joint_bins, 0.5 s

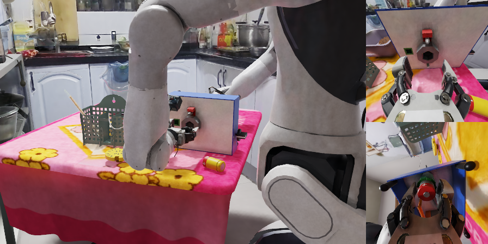R joints -32 -50 -17 -62 87 -28 52, 443 -59 90, 19 98 -9, -25 -4 -97, 49. L joints 22 -69 60 -65 22 -10 74, 370 48 89, 15 -99 -2, -99 -15 0, 76. Camera -159 890 395, 52 -81 -28, -84 -54 0

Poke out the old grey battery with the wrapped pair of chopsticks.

128 128 128 129 128 129 128 130 135 125 107 123 126 135 108 146
